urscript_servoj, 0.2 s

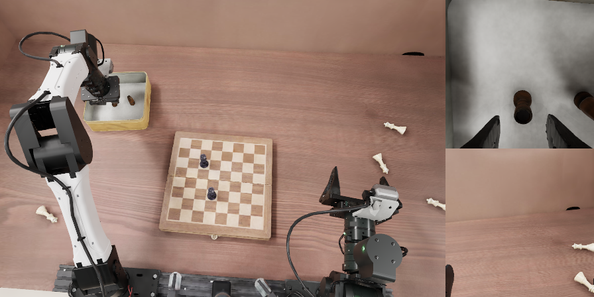R joints -8 0 1 -2 -3 3, 245 -281 188, 99 -12 -4, -12 -99 -7, 96. L joints 13 138 117 -59 1 3, 498 373 40, 18 3 -98, 19 -98 0, 36. Camera 2 -6 809, 42 3 -90, 7 -100 0
servoj([-0.1445, 0.0051, 0.0133, -0.0395, -0.0498, 0.0471]) # right
rq_move(1) # right
servoj([0.2231, 2.4023, 2.0417, -1.0236, 0.0205, 0.0606]) # left
rq_move(161) # left

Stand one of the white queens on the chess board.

servoj([0.2317, 2.3532, 2.1779, -1.1671, 0.0264, 0.0733]) # left
